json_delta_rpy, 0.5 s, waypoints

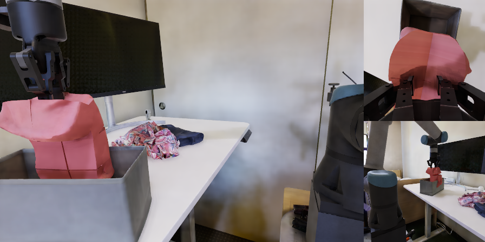R 510 283 238, 1 0 -100, 50 -87 0, 30. Camera 144 518 284, 43 -87 -23, -90 -43 -5

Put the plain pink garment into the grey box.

{"arm": {"position": {"x": 2.3, "y": -7.4, "z": -27.5}, "rotation": {"roll": -0.1, "pitch": 0.4, "yaw": -0.4}, "grip": 0.01}}
